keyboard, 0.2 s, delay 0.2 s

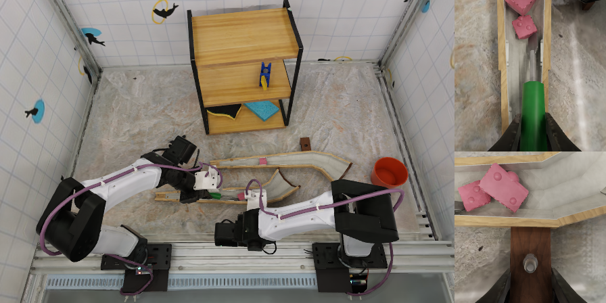R 54 916 287, 8 84 53, 100 -8 -3, 30. L -91 893 355, 55 84 -3, -4 -1 -100, 18. Camera 951, -3 87 49, 100 4 0

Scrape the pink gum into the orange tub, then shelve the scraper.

R> x14 L> a13 r11 s6 k1 e1 j1 x14
